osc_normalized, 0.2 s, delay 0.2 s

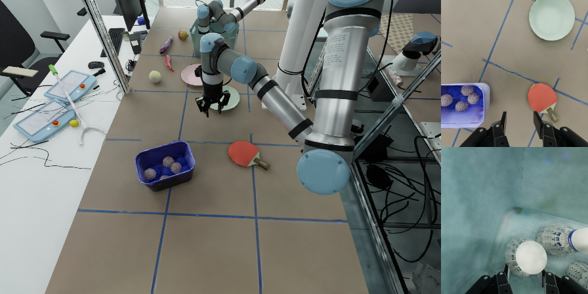R 512 -452 34, 2 -23 -97, -100 -7 0, 51. L 407 457 297, 0 0 -100, -93 -38 0, 52. Camera 369 1119 988, 0 -58 -82, -100 -2 1

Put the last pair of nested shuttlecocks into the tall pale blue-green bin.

[-0.004, 0.028, 0.148, 0.000, 0.000, 0.000, -0.54, 0.000, 0.000, 0.000, 0.000, 0.000, 0.000, -0.19]
